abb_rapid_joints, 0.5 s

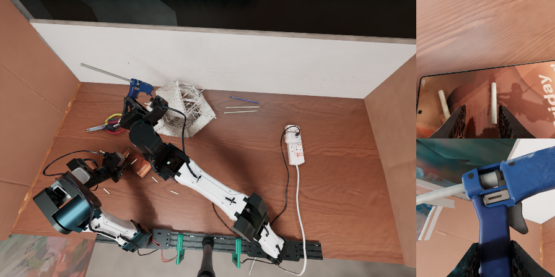R joints 61 125 122 6 27 66, 390 268 411, 84 54 4, 24 -30 -92, 23. L joints 48 111 53 -29 56 89, 304 398 39, 65 -50 -57, -63 -77 -4, 23. Camera 66 9 914, 40 3 -92, 7 -100 0
T_ROB_R: MoveAbsJ [60.6,125.0,122.2,5.7,27.0,66.5], vmax, fine, tool0;
T_ROB_R: g_MoveTo 23.3;
T_ROB_L: MoveAbsJ [48.5,111.0,52.9,-28.9,55.6,88.6], vmax, fine, tool0;
T_ROB_L: g_MoveTo 23.2;

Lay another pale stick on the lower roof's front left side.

T_ROB_R: MoveAbsJ [60.8,124.9,122.6,5.3,27.3,66.4], vmax, fine, tool0;
T_ROB_R: g_MoveTo 0.0;
T_ROB_L: MoveAbsJ [47.0,114.3,52.5,-27.3,55.5,87.5], vmax, fine, tool0;
T_ROB_L: g_MoveTo 23.6;
